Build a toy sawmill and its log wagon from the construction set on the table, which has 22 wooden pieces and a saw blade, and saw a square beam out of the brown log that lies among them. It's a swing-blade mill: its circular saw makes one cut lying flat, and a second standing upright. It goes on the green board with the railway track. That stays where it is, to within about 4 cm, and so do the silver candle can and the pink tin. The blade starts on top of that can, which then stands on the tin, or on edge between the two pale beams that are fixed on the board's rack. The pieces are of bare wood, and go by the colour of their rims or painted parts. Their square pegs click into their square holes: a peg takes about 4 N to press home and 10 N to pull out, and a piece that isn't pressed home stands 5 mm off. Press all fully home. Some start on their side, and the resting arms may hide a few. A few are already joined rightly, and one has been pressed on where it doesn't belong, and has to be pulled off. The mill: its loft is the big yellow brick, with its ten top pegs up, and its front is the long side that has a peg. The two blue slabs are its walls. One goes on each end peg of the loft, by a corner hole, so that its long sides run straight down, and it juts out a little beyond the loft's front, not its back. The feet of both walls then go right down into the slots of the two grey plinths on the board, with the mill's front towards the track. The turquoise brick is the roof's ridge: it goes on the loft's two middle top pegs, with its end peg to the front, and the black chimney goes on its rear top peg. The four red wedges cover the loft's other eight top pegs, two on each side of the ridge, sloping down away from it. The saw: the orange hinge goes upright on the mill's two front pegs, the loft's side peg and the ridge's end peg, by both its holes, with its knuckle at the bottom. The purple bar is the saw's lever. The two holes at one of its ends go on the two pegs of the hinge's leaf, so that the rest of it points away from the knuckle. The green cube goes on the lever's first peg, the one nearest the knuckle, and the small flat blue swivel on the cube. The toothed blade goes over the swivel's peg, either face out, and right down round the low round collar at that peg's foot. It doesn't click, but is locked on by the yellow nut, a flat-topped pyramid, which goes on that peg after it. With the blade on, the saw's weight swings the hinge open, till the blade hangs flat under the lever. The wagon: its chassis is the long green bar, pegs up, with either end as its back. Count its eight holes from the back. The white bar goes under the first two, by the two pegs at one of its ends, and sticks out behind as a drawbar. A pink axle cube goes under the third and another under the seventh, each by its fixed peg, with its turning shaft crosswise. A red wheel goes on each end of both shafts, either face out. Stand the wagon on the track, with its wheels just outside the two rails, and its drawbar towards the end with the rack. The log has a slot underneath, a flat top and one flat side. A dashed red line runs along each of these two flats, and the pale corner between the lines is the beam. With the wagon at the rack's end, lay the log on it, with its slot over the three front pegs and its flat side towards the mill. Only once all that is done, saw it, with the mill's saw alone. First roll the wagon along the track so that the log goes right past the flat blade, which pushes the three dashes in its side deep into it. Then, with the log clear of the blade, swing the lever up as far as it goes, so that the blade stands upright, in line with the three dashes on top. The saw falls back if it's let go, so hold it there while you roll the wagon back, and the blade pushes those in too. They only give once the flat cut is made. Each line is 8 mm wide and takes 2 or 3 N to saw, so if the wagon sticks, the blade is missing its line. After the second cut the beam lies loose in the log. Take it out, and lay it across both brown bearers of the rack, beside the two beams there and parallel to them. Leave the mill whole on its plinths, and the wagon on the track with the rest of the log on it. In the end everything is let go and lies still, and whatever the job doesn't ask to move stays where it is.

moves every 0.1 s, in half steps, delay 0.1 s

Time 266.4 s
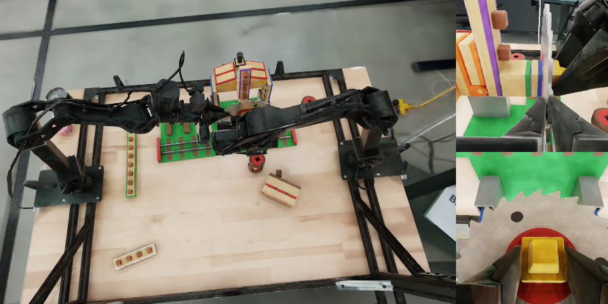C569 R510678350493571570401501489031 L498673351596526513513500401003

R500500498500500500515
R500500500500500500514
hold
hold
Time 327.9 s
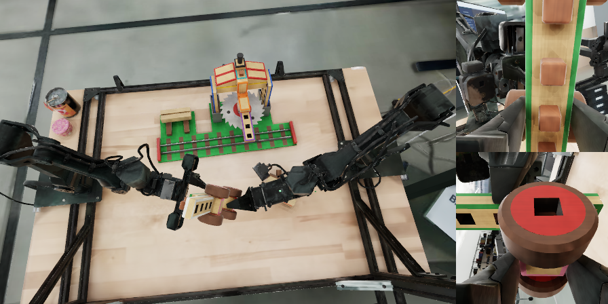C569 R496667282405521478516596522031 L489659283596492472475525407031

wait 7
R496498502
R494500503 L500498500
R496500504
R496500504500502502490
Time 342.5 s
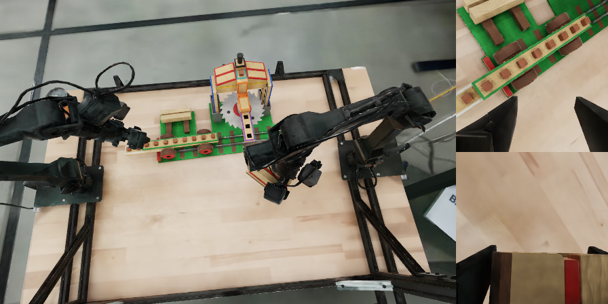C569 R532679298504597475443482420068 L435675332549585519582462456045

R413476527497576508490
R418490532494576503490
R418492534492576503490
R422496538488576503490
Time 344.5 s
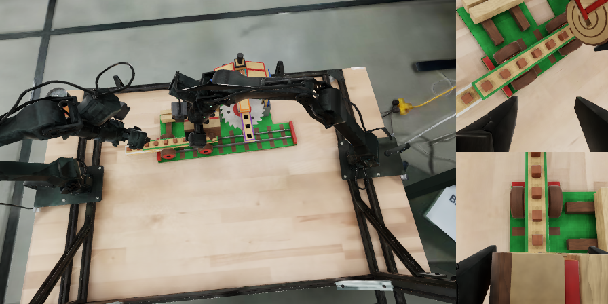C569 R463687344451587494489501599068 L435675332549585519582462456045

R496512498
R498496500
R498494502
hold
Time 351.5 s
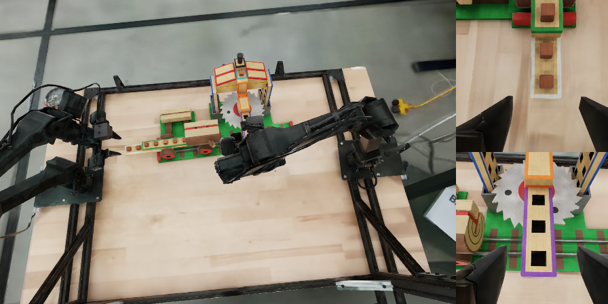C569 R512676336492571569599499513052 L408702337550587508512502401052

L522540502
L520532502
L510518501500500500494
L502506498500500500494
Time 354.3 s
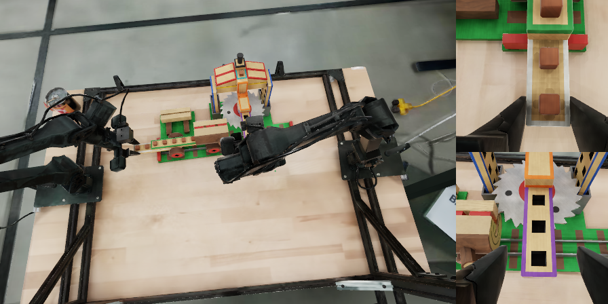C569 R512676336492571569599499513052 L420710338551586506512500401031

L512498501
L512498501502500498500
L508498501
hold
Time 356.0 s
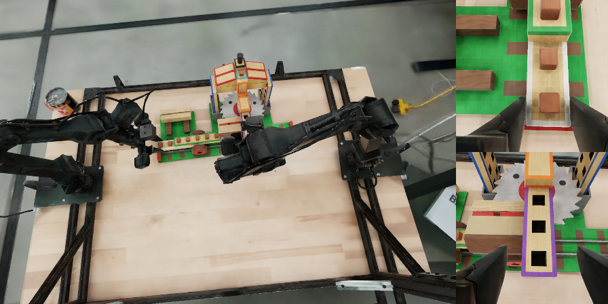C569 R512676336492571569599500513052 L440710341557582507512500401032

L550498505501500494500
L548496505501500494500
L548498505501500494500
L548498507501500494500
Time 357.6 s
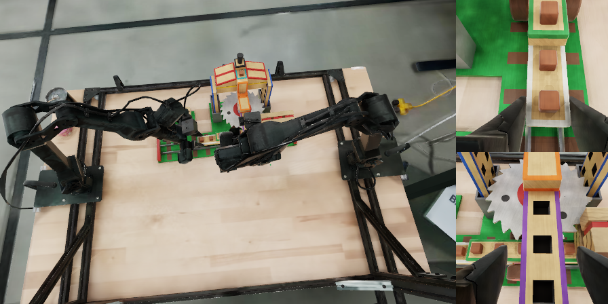C569 R511682343491571570599501512052 L475710345567573508512500401031

L518500502
L514500501500500498500
L514500499
L514500501
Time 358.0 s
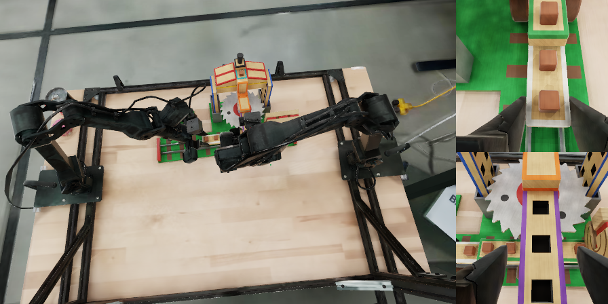C569 R511682343491571570599501512052 L479710345568573508512500401031

L512500501
L510498501500500498500
L510498501
L510500503
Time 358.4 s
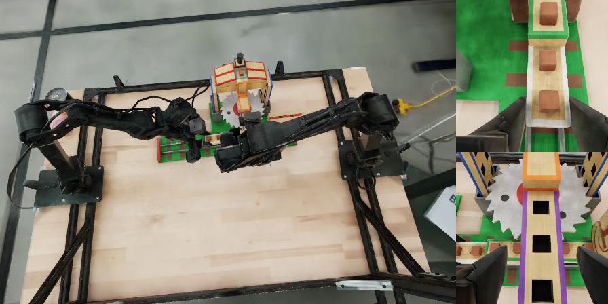C569 R511682343491571570599501512052 L481710346569572508512500401031

L510498503
L504500500
hold
hold
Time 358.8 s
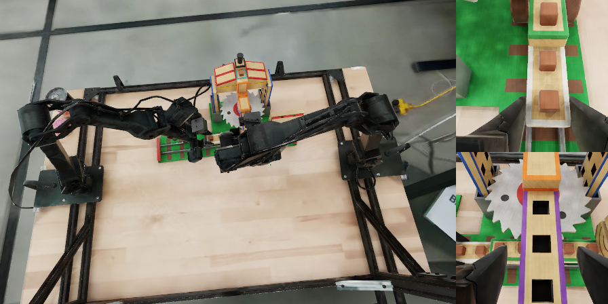C569 R511682343491571570599501512052 L483710346569572508512500401031

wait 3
R499508508
R498516518
R498520520
R496518520
R497512512500500498460
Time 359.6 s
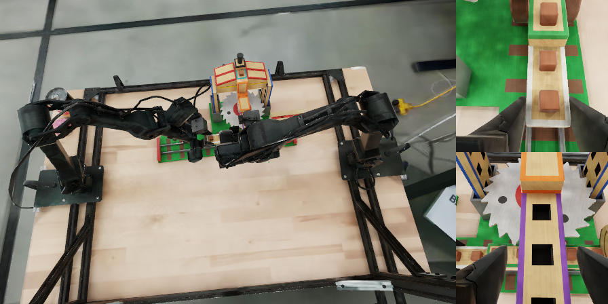C569 R511685346491571570599501512052 L483710346569572508512500401031

R500504504500500498460
R500500500500500500460
R500500498500500500470
R500502498500500500470
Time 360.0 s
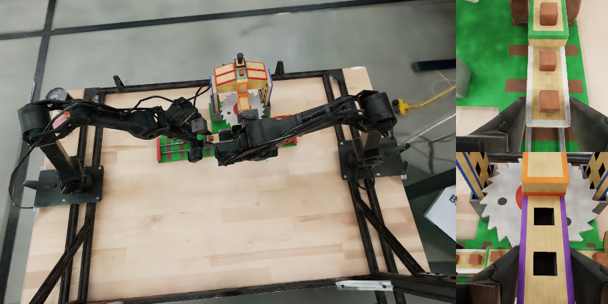C569 R511686347491571570599500512031 L483710346569572508512500401031

R500500500500500500470
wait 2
R500468502506500501490
R502436504512500501490
R499416514514502503490
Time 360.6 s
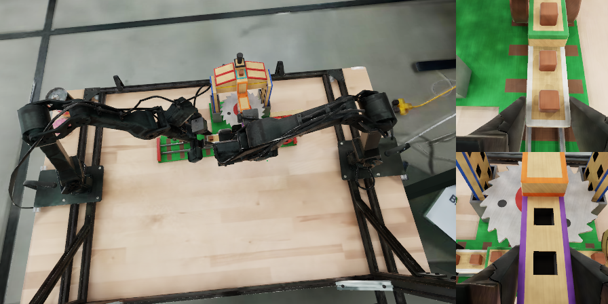C569 R511683347491570571599500512031 L483710346569572508512500401031

R497412526516502504490
R496416540516500504490
R495420552518500504490
R495430566518502502490
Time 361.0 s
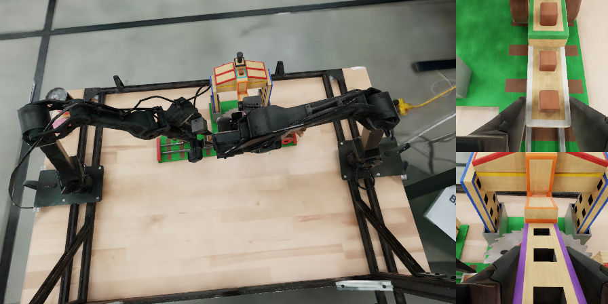C569 R510668351490564576599500513031 L483710346569572508512500401031

R495438574518502502490
R494460558514500501490
R496478538510500501490
R500488524
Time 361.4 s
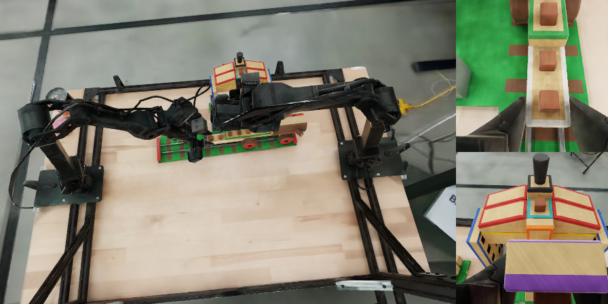C569 R509658362489556582599500513031 L483710346569572508512500401031

R498492522
R498492518504502500490
R501492514
R499494512
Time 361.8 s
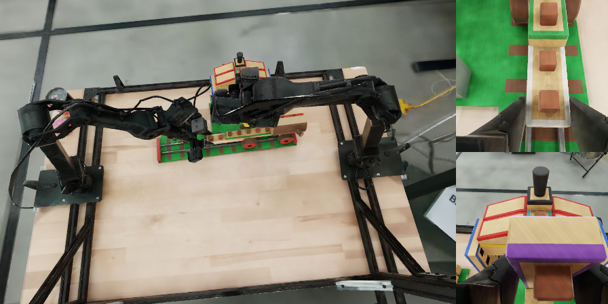C569 R508656366489554583599500513031 L483710346569572508512500401031

R499494514504500500490
R501492514
R501494512
R499496508
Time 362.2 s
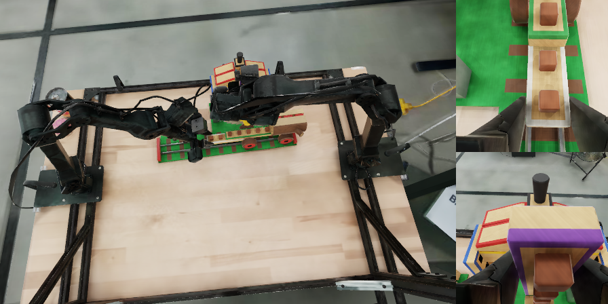C569 R508656368489553584599500513031 L483710346569572508512500401031

R501496506
R500496504
R500496504
R502496504
R502496502
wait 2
R500502504488500499490
R499504506476500498490
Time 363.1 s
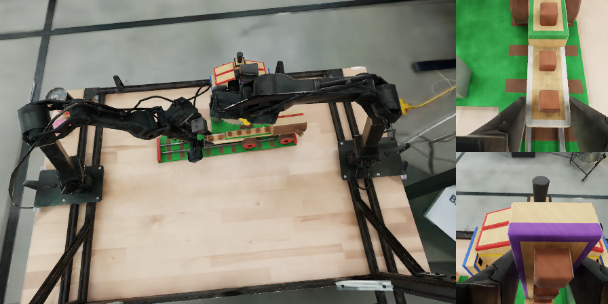C569 R508656369489554584599500513031 L483710346569572508512500401031

R499504506476500498490
R500502500486500499490
R498504498
R498502496
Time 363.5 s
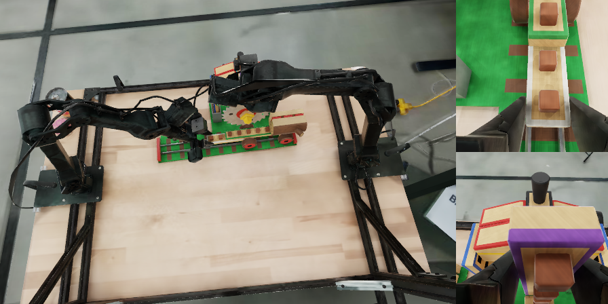C569 R508656370491563577599500512031 L483710346569572508512500401031

R498502496
hold
hold
R500502498500498500490 L488500497
R500502500502498500490 L474500497
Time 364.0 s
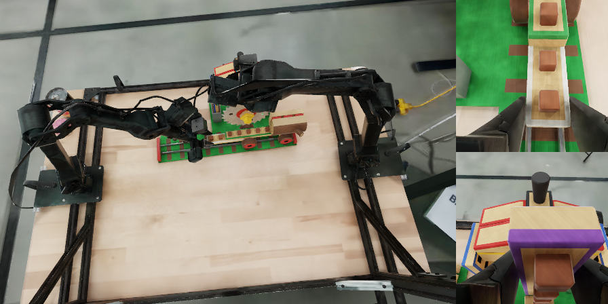C569 R508656370491563577599500512031 L483710346569572508512500401031

L480502498
L482502496500500502500
L482500496
L480500498500500504500
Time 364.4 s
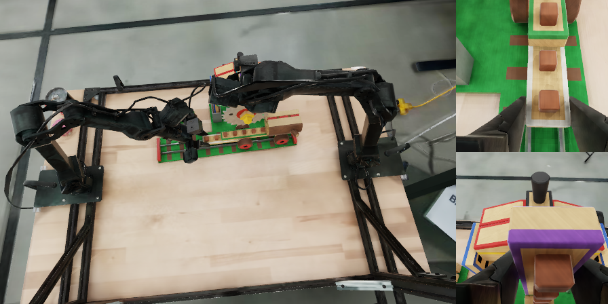C569 R508656370490563577599500512031 L478710345569572508512500401031

L488500499
L490502499
L488504499
L486504499
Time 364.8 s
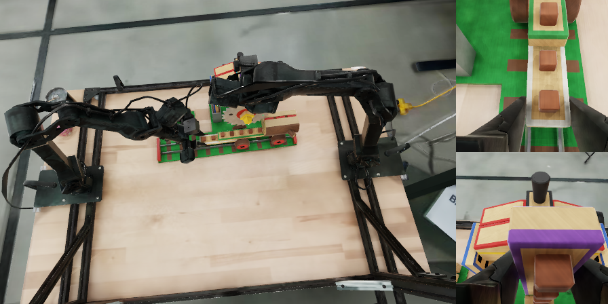C569 R508656370490562578599500512031 L476710345568573508512500401031

L488504497
L488502497
L488502499
L492504499
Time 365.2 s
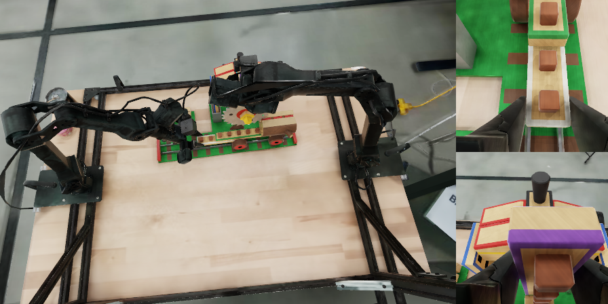C569 R508656370490562578599500512031 L474710345568573508512500401031

hold
hold
hold
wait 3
L480502498500500504500
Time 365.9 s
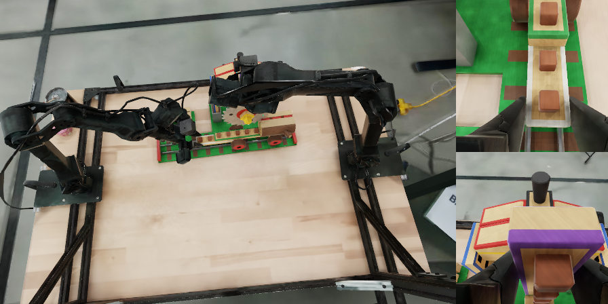C569 R508656370490562578599500512031 L473710345568573508512500401031

L460502496499500506500
L450504493499500508500
L450504493499500506500
L452502495499500506500
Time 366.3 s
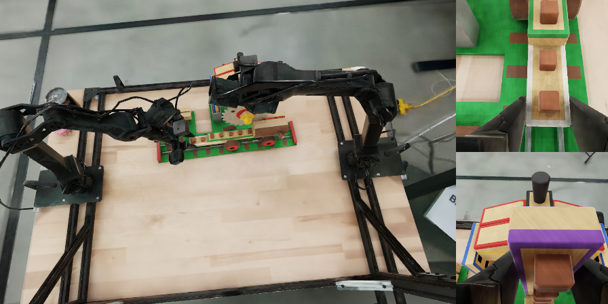C569 R508656370490562578599500512031 L466710344566575508512500401032

L452502495
L452502495499500506500
L450502495
L452500495499500506500
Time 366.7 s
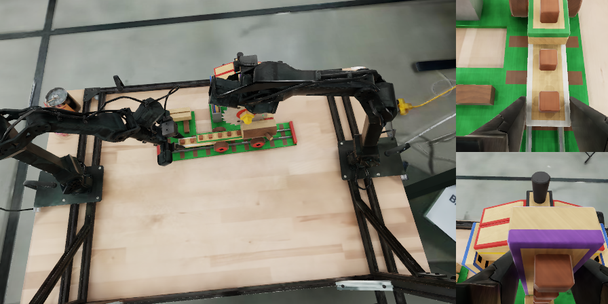C569 R508656370490562578599500512031 L457710343563577507512500401031

L452502493
L452502495499500506500
L450504493499500506500
L452502493499500506500
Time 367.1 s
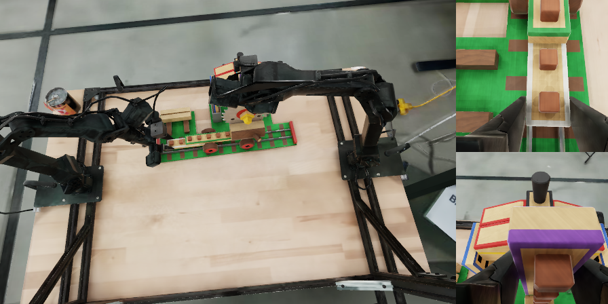C569 R508656370490562578599500512031 L449710342561579507512500401032

L450502493499500506500
L450502495499500506500
L452502495499500506500
L452502493
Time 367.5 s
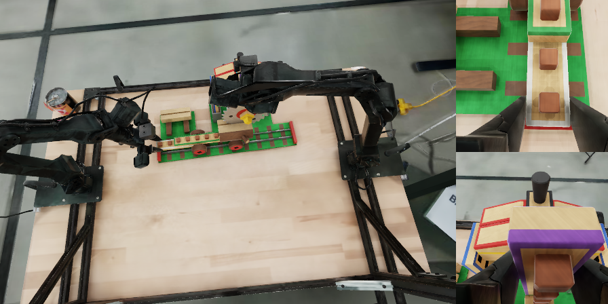C569 R508656370490562578599500512031 L438710341557582507512500401032

L452502493499500506500
L452502495501500506500
L452502495499500506500
L452502495499498506500
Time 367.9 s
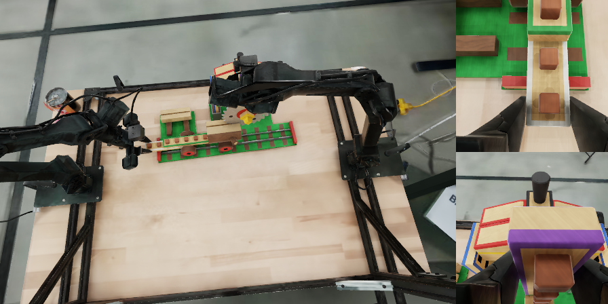C569 R508656370490562578599500512031 L430710340555583506512500401032

L452502493
L470502495
L476500498500500504500
L474500499
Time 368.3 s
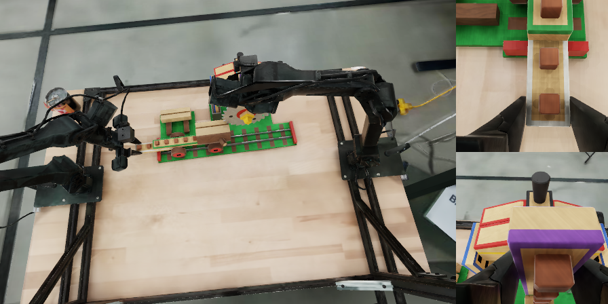C569 R508656370490562578599500512031 L421710338552585506512500401031

L472500499502500504500
L482500498
L486498499
L486500499
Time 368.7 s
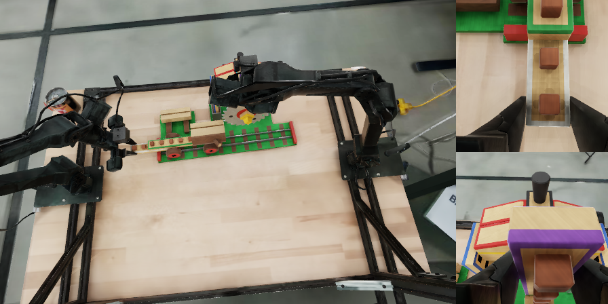C569 R508656370490562578599500512031 L417710338551586506512500401031

L486500499
L488500499500500502500
L490500501
L490500501
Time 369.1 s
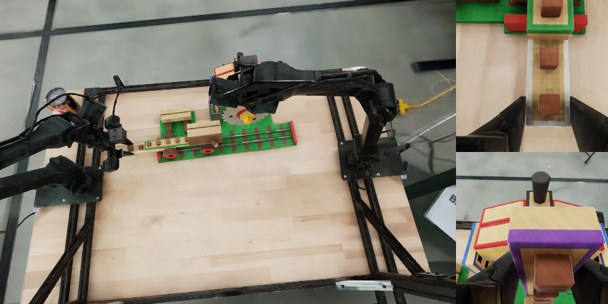C569 R508656370490562578599500512031 L414710337550586506512500401031

L490500499
L492498499
L496500500
hold
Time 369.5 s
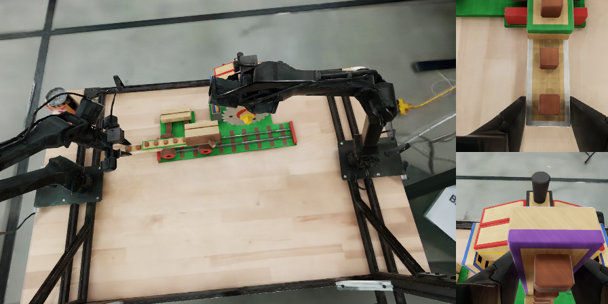C569 R508656370490562578599500512031 L412710337550586506512500401031

hold
hold
hold
R503506474510500501490 L500500500500500502522
R507514450518502502490 L500498500500500502522
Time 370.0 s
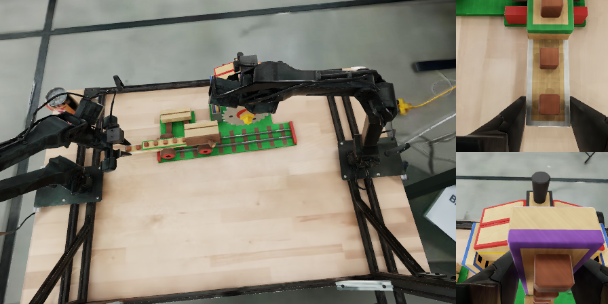C569 R508656369490562578599500513031 L412710337550587506512500401034

R508524437510502501490 L500498502500500500516
R506532436496500500490
R508542442490500499490 L484472498
R508550444488498499490 L468444495
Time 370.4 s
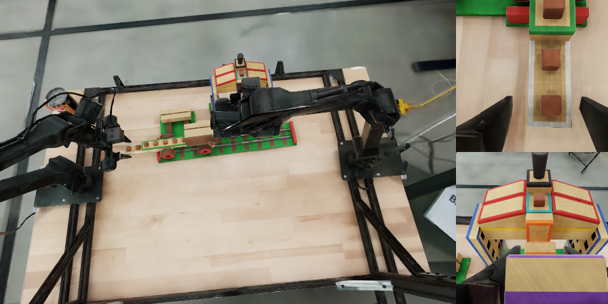C569 R509659360490556582599500512031 L412710338550587506512500401053

R505558452486498499490 L482424498500500504500
R504564458484500498490 L508418503501500506500
R505568466486500497490 L557436514499500508500
R503568472486500497490 L592460521499500510500
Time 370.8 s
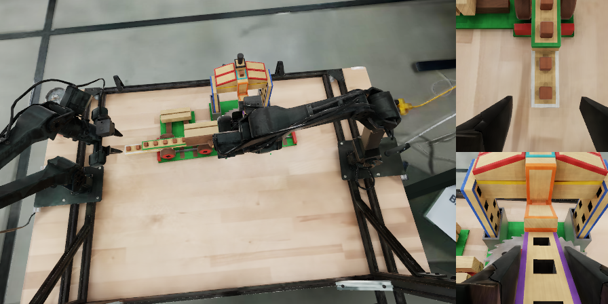C569 R510670350490563577599501512031 L411695338548588507511501401053

R502558482488500497490 L622470526499498512500
R501546490490500499490 L630470529497498514500
R503540494492500499490 L636464530497500514500
R503538494492500497490 L636466530497500514500
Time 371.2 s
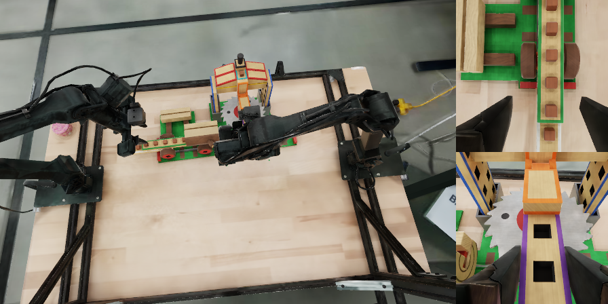C569 R511679347490567573599501512031 L431690342540591505512500401053

R500524496494500497521 L630468527499498512494
R500512496496500500521 L620470524499498512494
R503508494496500500519 L608472523499500512488
L600474522497500510488
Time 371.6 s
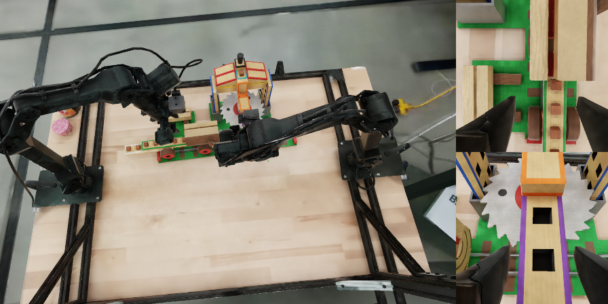C569 R511685346491571570599500512049 L460684348531595504511500401046

R502476476 L579482518497500508488
R507456454 L561486514499498506488
R507446446 L531492509500500504490
R509448451 L510496505500500502494
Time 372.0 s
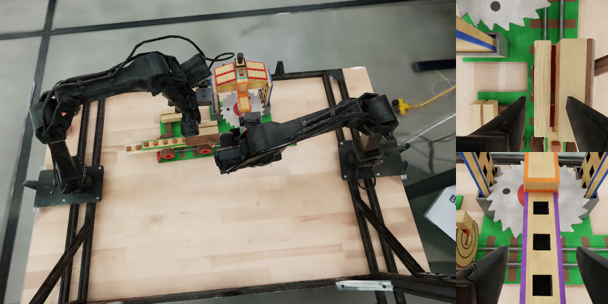C569 R512679341491571570599501512051 L475680351526597503511500401029

R505470470
R503490490
hold
hold
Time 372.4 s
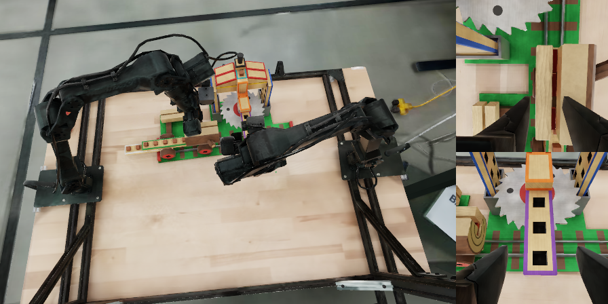C569 R512674336491571570599501512051 L476680351525597503512500401025

hold
hold
R513502487492484501500 L498524502
R527502475486468503500 L496544504
R543502456476450504500 L496548504
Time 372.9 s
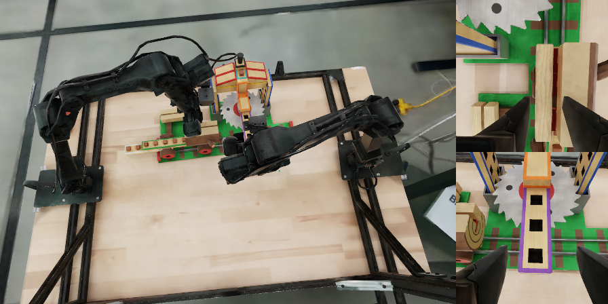C569 R514674334487573567598502518051 L475683351525597503512500401025

R553502449471440505500 L500538502
R564504440465430507500 L500526500
R569502437463424506500 L500522500
R573502431461422506500 L500512500500500500495
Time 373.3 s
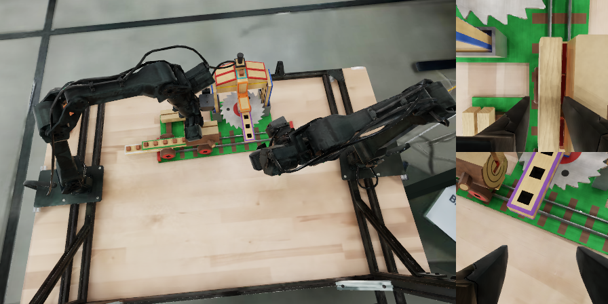C569 R525675324461584538582514555051 L475690352525597503512500401025

R575502429461420508500 L500506500500500500495
R564502442469434507500 L500508500
R549500457475450506500 L500514500
R524500480488474503500 L500516500
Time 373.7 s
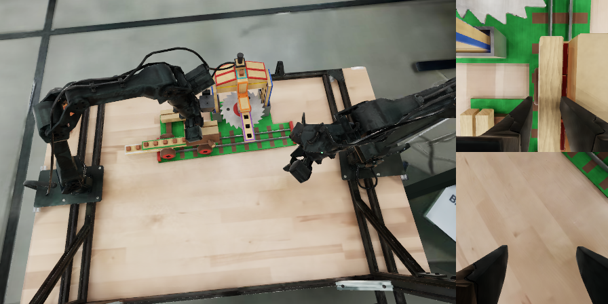C569 R539675312449586493547534581051 L475691352526597503512500401021

R509500495496490502500 L496520500
L496518498500500504494
L494516497498500504494
L494514497498500504489
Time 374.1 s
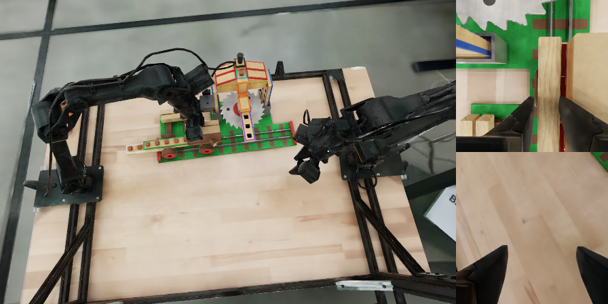C569 R541675310449585485540538583051 L476691352528596504511500401017

L494516499500500504491
L492516499499498506493
L492516501499498506495
L494514501500500504495
